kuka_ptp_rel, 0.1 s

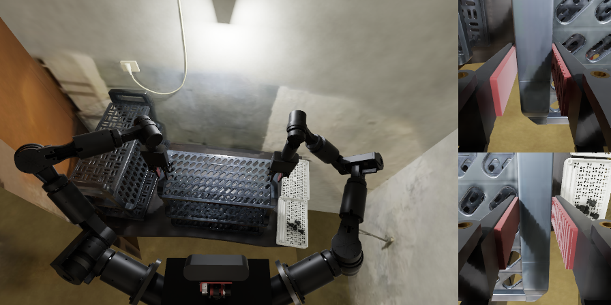R joints -13 45 65 -104 95 129 85, 380 -251 464, 5 0 -100, -10 -100 0, 28. L joints -72 42 58 -105 -143 76 -49, 395 270 452, -7 0 -100, -10 -100 0, 28. Camera -93 -11 1461, 52 -2 -85, 0 -100 3

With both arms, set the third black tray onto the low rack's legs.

R: PTP_REL {A1 -0.07, A2 -0.10, A3 0.05, A4 -0.52, A5 0.38, A6 -0.07, A7 0.52}
R: GRIP(0.0)
L: PTP_REL {A1 -0.25, A2 -0.14, A3 0.02, A4 -0.40, A5 0.05, A6 -0.03, A7 -0.28}
L: GRIP(23.6)
